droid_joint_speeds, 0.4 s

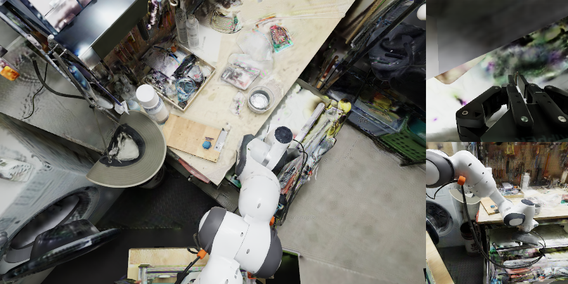R joints -29 51 0 -93 3 145 -61, 595 -332 -174, 1 0 -100, -50 87 -1, 14. Camera 369 -73 1013, 23 0 -97, -1 -100 0

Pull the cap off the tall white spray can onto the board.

[-0.01, -0.49, -0.01, -0.11, -0.01, -0.39, 0.00, 0.18]
